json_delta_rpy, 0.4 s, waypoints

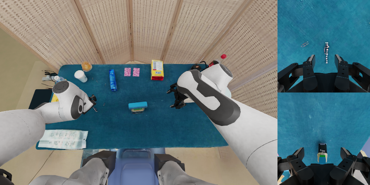R 438 -215 207, -7 40 -91, -99 -16 0, 83. L 405 319 94, 0 0 -100, -76 65 0, 45. Camera 218 -21 853, 37 1 -93, 4 -100 1

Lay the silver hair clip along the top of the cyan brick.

{"right": {"position": {"x": 0.4, "y": -0.6, "z": -0.3}, "rotation": {"roll": -0.2, "pitch": 0.0, "yaw": 0.1}}, "left": {"position": {"x": -0.6, "y": 9.7, "z": -20.0}, "rotation": {"roll": -0.1, "pitch": -0.1, "yaw": 0.2}}}
